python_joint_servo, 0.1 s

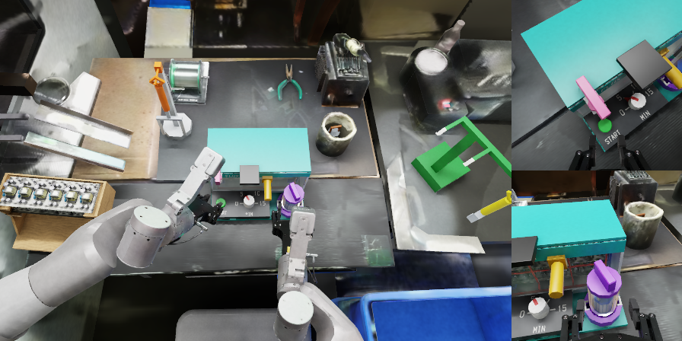R joints -10 19 -44 -121 29 22 -62, 392 -119 95, 90 -13 -42, -14 -99 1, 56. L joints -41 46 57 -120 -97 53 48, 415 68 103, 50 -35 -80, -57 -82 0, 28. Camera 150 -1 865, 41 -4 -91, -3 -100 3
right.servo_j([-0.183, 0.336, -0.773, -2.115, 0.508, 0.388, -1.089])
right.gripper.move(0.056)
left.servo_j([-0.717, 0.810, 1.002, -2.092, -1.691, 0.926, 0.840])
left.gripper.move(0.028)

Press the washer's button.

right.servo_j([-0.183, 0.338, -0.772, -2.115, 0.507, 0.389, -1.089])
left.servo_j([-0.737, 0.831, 0.997, -2.123, -1.729, 0.931, 0.860])
left.gripper.move(0.040)
